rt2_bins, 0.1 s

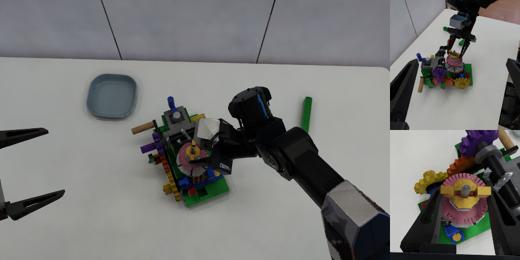R 317 10 166, 5 79 -61, 100 -6 0, 46. L 213 224 400, 41 -88 -23, -91 -42 -1, 97. Camera 71 4 894, 38 1 -93, 3 -100 0

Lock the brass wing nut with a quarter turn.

0 128 128 126 128 128 128 253 128 128 128 128 128 128 1
